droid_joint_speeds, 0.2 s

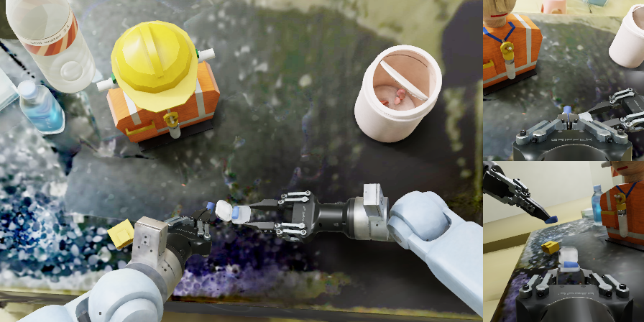R joints -43 45 -21 78 46 10 -45, 424 -51 63, 27 93 -26, 92 -33 -22, 34. L joints 16 -38 48 -122 -90 23 -42, 430 23 137, 53 -44 -72, -48 -86 17, 3. Camera 160 19 1231, 30 -6 -95, -19 -98 0

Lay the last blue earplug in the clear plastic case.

[-0.45, 0.24, 0.19, 0.36, -0.61, 0.55, 0.92, 1.00, 0.13, -0.04, 0.09, 0.19, 0.26, -0.16, 0.18, 1.00]
